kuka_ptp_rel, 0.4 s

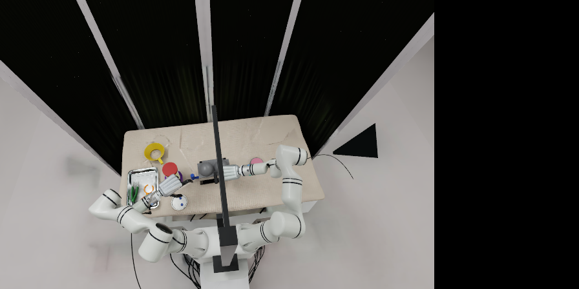R joints 83 -73 -23 -90 -99 51 -13, 350 -66 106, -2 0 -100, -4 100 0, 18, tips -15 91 116, -33 108 146, -43 76 115, -55 77 96, -72 81 90. L joints -40 -72 24 -85 108 94 3, 283 164 185, -6 -71 -70, 45 -65 61, 90, tips 15 69 140, 28 143 154, 28 82 89, 43 83 79, 60 85 70. Camera -151 24 1340, 51 -3 -86, -9 -100 -2

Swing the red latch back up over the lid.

R: PTP_REL {A1 0.32, A2 -0.10, A3 -0.41, A4 0.19, A5 -0.12, A6 0.04, A7 0.40}
R: GRIP(12.6)
L: GRIP(89.7)
